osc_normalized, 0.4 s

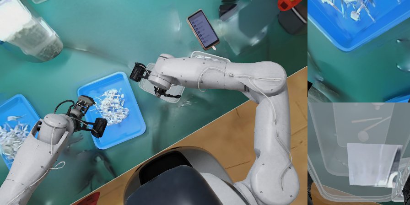R 414 -171 97, -1 -1 -100, 62 -79 0, 112. L 454 156 123, 16 -33 -93, -58 73 -36, 120. Camera 260 -40 1360, 8 -5 -100, -48 -88 0

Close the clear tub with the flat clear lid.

[0.051, 0.016, -0.001, -0.005, -0.005, -0.085, -0.49, 0.000, 0.000, 0.000, 0.000, 0.000, 0.000, -1.00]
